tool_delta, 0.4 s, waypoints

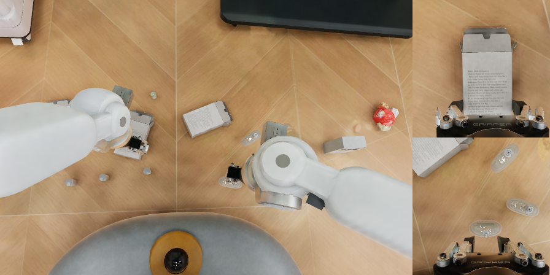R 156 659 39, 0 100 0, 98 0 -21, 35. L -137 755 134, 0 100 0, 97 0 -26, 74. Camera 776, 11 97 22, 99 -11 0

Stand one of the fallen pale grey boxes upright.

R500500500500500500499 L500497488501500481496
